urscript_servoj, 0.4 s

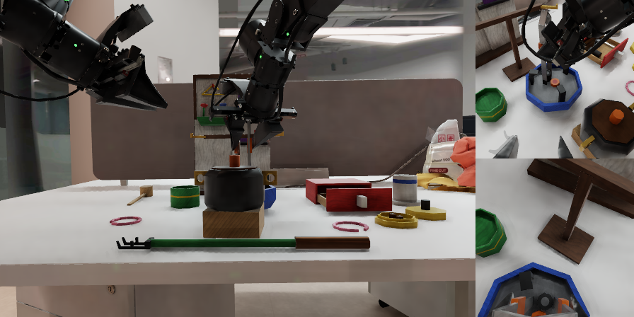R joints 29 132 117 -28 3 1, 549 -8 128, 63 30 -71, 44 -90 1, 38. L joints -13 85 52 6 25 15, 407 123 189, 66 -63 -42, -69 -72 0, 28. Camera -32 -14 118, 100 3 -3, 3 -100 -2
servoj([0.5026, 2.3081, 2.0451, -0.4966, 0.0473, 0.0213]) # right
rq_move(144) # right
servoj([-0.2285, 1.4855, 0.9112, 0.1061, 0.4361, 0.2594]) # left
rq_move(174) # left

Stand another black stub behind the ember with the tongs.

servoj([0.5032, 2.3019, 2.0399, -0.4902, 0.0492, 0.0201]) # right
rq_move(173) # right
rq_move(172) # left
